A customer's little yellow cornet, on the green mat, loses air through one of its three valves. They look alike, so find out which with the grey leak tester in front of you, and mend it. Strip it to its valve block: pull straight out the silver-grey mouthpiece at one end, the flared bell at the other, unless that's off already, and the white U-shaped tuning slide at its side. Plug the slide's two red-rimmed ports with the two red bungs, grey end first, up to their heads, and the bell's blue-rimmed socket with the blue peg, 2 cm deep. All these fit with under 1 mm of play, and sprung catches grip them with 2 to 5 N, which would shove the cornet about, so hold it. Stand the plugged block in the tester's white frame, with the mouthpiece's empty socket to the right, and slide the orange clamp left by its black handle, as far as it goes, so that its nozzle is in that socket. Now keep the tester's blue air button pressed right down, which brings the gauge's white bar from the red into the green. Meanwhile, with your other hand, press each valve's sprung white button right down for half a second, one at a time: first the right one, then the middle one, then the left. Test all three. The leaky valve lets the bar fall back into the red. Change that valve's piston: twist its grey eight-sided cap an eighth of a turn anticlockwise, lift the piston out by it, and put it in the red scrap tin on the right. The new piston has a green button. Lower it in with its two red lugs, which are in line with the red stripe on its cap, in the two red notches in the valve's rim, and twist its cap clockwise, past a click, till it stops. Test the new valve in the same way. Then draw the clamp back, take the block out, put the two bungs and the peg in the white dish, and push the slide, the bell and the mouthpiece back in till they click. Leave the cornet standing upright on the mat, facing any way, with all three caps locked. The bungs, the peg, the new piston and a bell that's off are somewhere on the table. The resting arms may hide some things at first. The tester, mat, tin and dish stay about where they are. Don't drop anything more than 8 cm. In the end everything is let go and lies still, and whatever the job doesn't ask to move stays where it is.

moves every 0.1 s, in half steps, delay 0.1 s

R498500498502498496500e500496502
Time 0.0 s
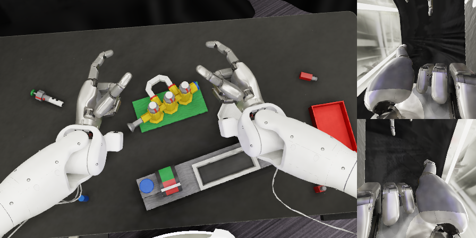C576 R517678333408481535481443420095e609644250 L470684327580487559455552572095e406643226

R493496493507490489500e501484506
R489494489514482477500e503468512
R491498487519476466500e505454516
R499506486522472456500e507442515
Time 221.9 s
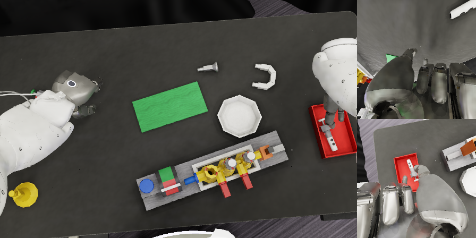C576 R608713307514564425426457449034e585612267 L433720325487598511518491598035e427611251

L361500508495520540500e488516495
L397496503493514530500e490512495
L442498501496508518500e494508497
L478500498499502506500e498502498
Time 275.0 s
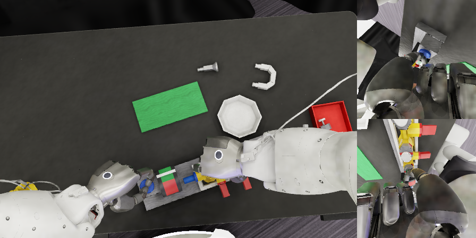C576 R524704273500600499590499457000e568581259 L483715264547588491518500598000e414608242

hold
hold
R500502500
R500502500
Re526508504
Re526508504
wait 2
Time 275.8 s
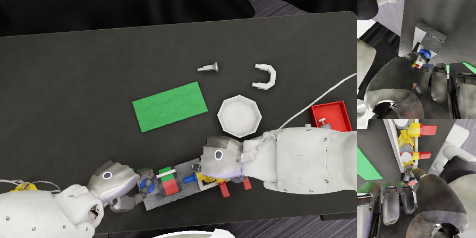C576 R524704273500600499590499457000e570581258 L483715264547588491518500598000e414608242

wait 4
R500478498
R500454498
R500450502500500500529
R500452502502500500529e531470473
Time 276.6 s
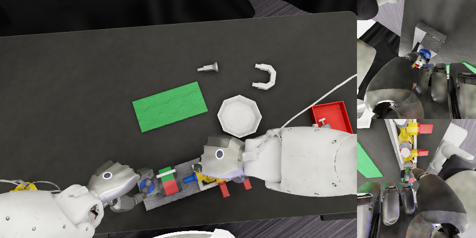C576 R524697273500600498590499457011e572577255 L483715264547588491518500598000e414608242

R500474500502500500517e523486486
R500494502
hold
hold
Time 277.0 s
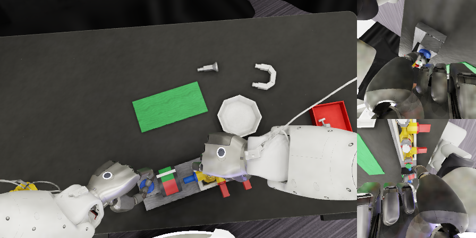C576 R524693273500600499590499457027e575574253 L483715264547588491518500598000e413607242

hold
L498478500
L498456500
L500450502502500500540
L500448504502500500540e463474461
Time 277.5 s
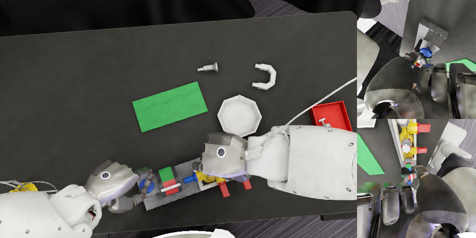C576 R524693273500600499590499457027e575574253 L483708263547588491518500598016e411603239

L498470504500500500527e469492467
L498492504500500498508
hold
hold
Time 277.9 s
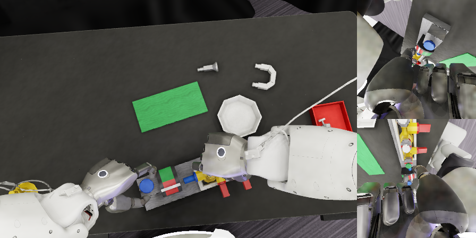C576 R524693273500600499590499457027e576573252 L483704264547588491518501598042e408601235

hold
R500470500
R500440500
R500462500
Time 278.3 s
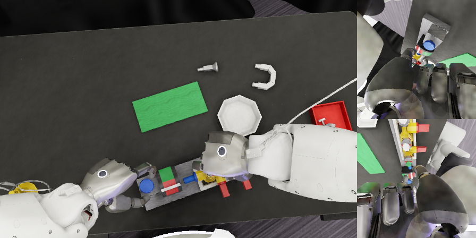C576 R524687273500600499590499457027e577571250 L483704264548587491518501598042e408601235

R500492500
hold
hold
R511504511498510504500e514506503
R545514540495534510500e548522506
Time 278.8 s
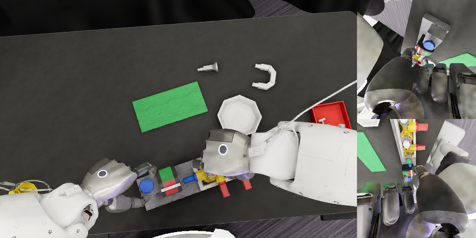C576 R525686274499600499589500454027e582571248 L483704264548587491518501598042e408601235

R589530566493562515500e584540507
R625550565488578517500e602554501
R643566545485580513500e603560493
R631566518485568509500e585556487
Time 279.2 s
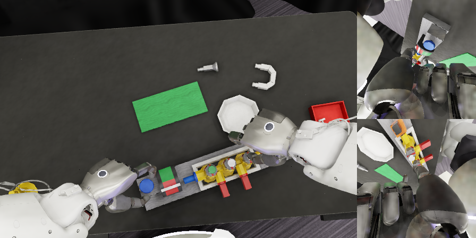C576 R550696287487599494552502415027e597579248 L483704264548587491518501598042e408601235

R584546501492542505500e551536488
R530518499498516502500e518514496
R506502501
hold
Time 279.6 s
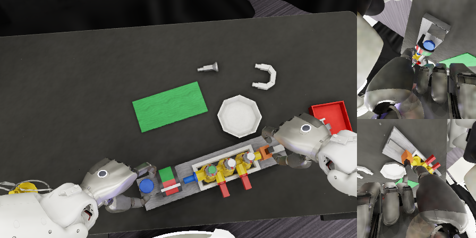C576 R561702287483598493535500406027e606586248 L483704264548587491518501598042e408601235

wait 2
R500520500e499516512
R500556500e493544534
R500562496e493550534
R500530496e497524516
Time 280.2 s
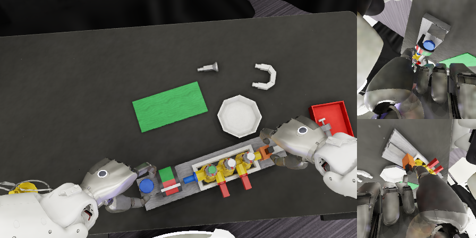C576 R561711287483598493535500406027e605590251 L483704264548587491518501598042e408601235

R500506500
hold
hold
hold
R500498500500498500472
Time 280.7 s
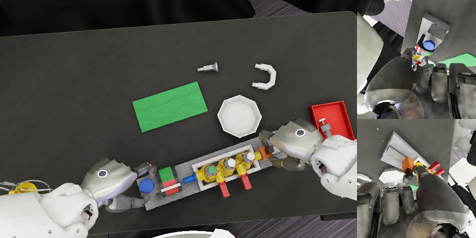C576 R561712287483598493535500406027e605592252 L483704264548587491518501598042e408601235

R500500500500498500472
R500500500500500500491
R500500500500500500491
R500500500500500500491
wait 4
R504500502
R508500503
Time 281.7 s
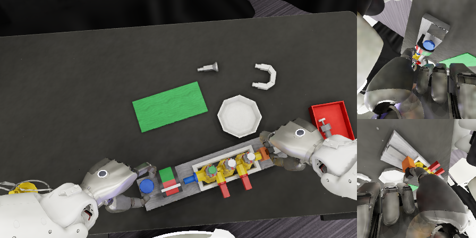C576 R561712287483598493536500407013e605592252 L483704264548587491518501598042e408601235

R508500503
R506500503
R506500503e515504491
R508500503e517504489
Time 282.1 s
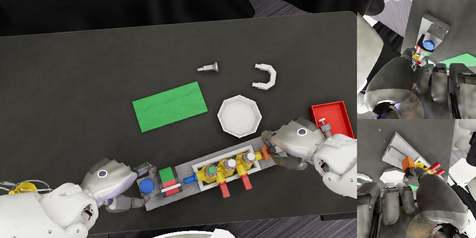C576 R563712287483598493536500407013e606593251 L483704264548587491518501598042e408601235

R508500503
R506500503
R506500503
R508500503
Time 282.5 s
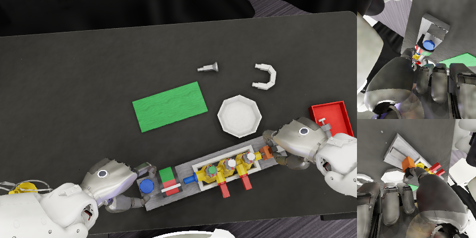C576 R564712288483598493536500407013e608593250 L483704264548587491518501598042e408601235

R510500503
R506500503
R506500503
R508500503
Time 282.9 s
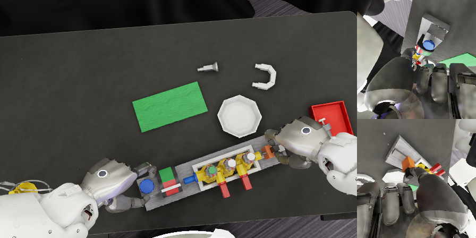C576 R565712288483598493536500407013e608593250 L483704264548587491518501598042e408601235

R510500503
R506500503
R506500503
R508500503e511504491
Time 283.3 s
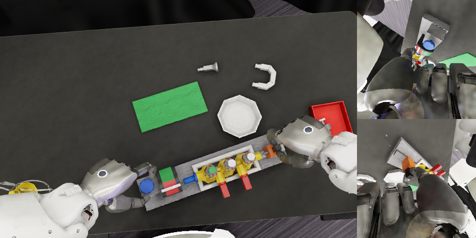C576 R566712289483598493536500407013e609594249 L483704264548587491518501598042e408601235

R508500503e513504491
R506500503
R506500503
R508500503
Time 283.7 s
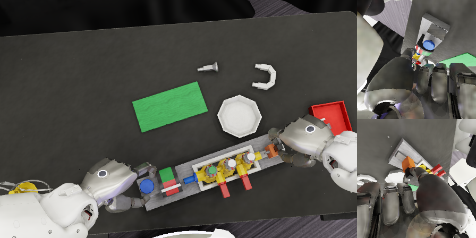C576 R567712289483598493536500407013e610594248 L483704264548587491518501598042e408601235

R510500503
R506500503
hold
hold
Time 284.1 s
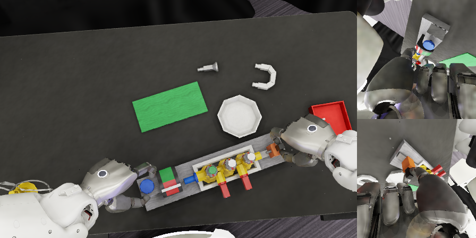C576 R568712289483598493536500407013e611594248 L483704264548587491518501598042e408601235

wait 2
R500500500500500500520
R498500500500500500520
R498500500500500500512
hold
R498478498
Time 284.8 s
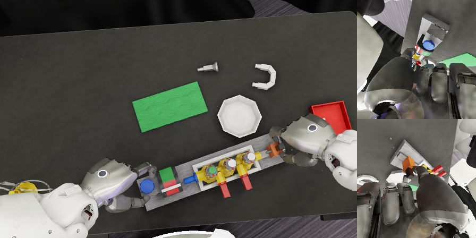C576 R568712290483598493536500407027e611593247 L483704264548587491518501598042e408601235

R498458498
R500452500500500500516
R500452500500500500516
R498474500500500500508
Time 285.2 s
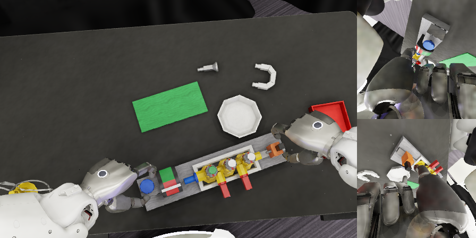C576 R568702290483598493535500406040e611588244 L483704264548587491518501598042e408601235

R498494500
hold
hold
R498470498
R498440498
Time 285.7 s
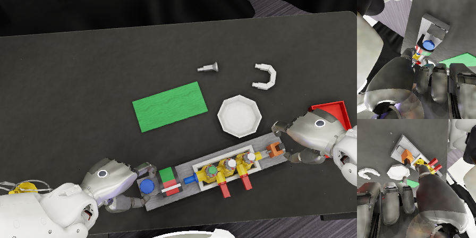C576 R568700289483598493535500406041e612585242 L483704264548587491518501598042e408601235

R500462502
R500492502
hold
hold
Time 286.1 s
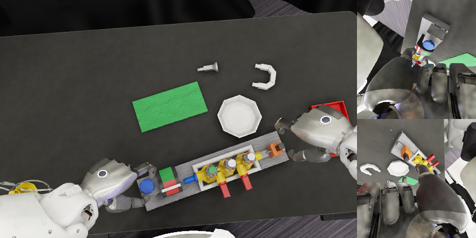C576 R568693290483598493535500406041e609580240 L483704264548587491518501598042e408601235

R482500496502486496500e489498509
R439498491509454489500e459490533
R390502476514424483500e425486556
R366512454514408483500e406492564
R375518441509414487500e409500556
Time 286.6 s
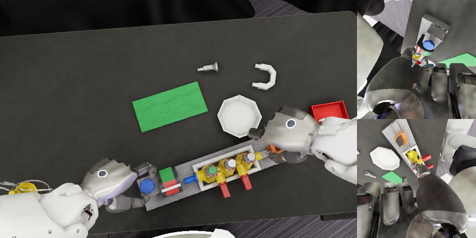C576 R547694284497600497577501437041e599579247 L483704264548587491518501598042e408601235

R416514452505444494500e439504535
R468506479502478498500e477502512
R494502495
hold
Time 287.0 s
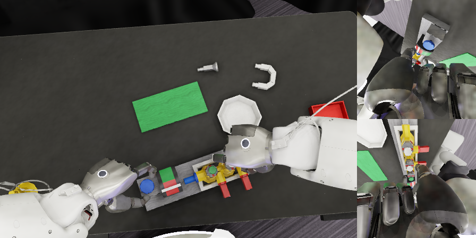C576 R536696278500600499591499458041e589580254 L483704264548587491518501598042e408601235

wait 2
R500520502e499516512
R502564504e493550536
R502592500e488574547
R500576496e491562535
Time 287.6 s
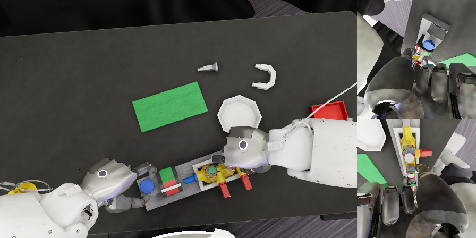C576 R537708278500600499591499458041e589586257 L483704264548587491518501598042e408601235

R500532496e497528514
R500504498
hold
hold
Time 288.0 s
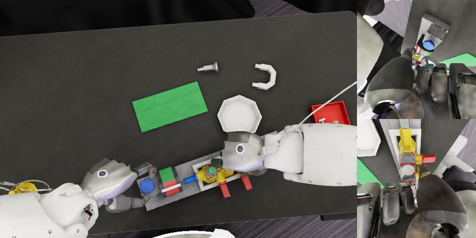C576 R537712278500600499591499458041e588592261 L483704264548587491518501598042e408601235

hold
R500500500500500500460
R500500500500500500460
R500500500500500500473
R500500500500500500473
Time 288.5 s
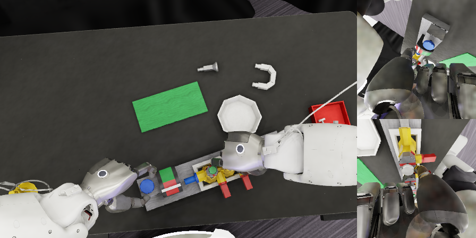C576 R537712278500600499591499458030e588591260 L483704264548587491518501598042e408601235

R500500500500500500473
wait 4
R500470500
R500440500
R500432502
R500432502
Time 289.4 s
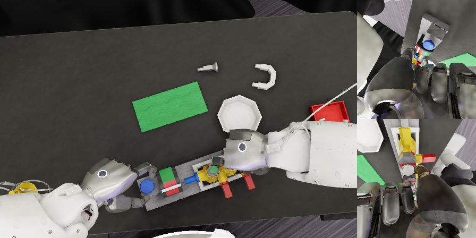C576 R537702278501600499591499458030e590585256 L483704264548587491518501598042e408601235

R500462502
R500492502
hold
hold
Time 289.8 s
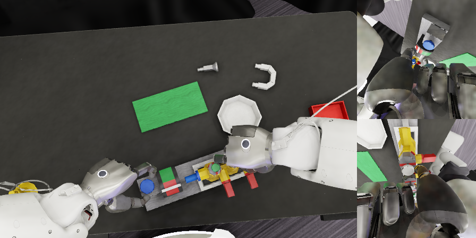C576 R537697278500600499591499458030e590581254 L483704264548587491518501598042e408601235

R497502508e498504504
R494508528502504498490e491510511
R487516551505506494490e480518520
R478524570505508492490e469528529
R467528581507510493490e461538535
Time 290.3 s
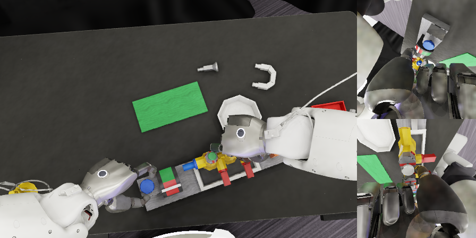C576 R535700287503600501589498455030e588584256 L483704264548587491518501598042e408601235

R452528588507512495490e457546536
R438530589504516496490e453554536
R427530580502516498490e451560534
R419528571500516502490e451562528
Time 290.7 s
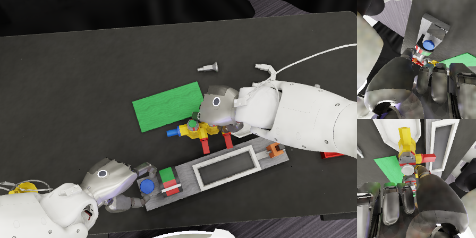C576 R521707308508600505582496443030e577596265 L483704264548587491518501598042e408601235

R417526559497518506490e452564522
R418524545497518508490e456560516
R427520534495518510490e461556511
R438516523493516507490e467546507
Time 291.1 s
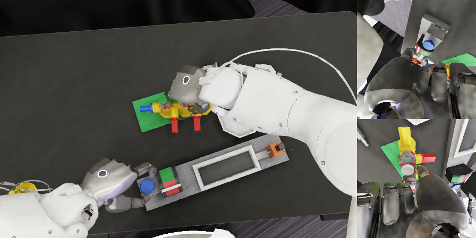C576 R506711319503600502575499434030e568608269 L483704264548587491518501598042e408601235

R455512514495510506490e476536504
R473506508498506504490e486520501
R490502503e494508499
hold
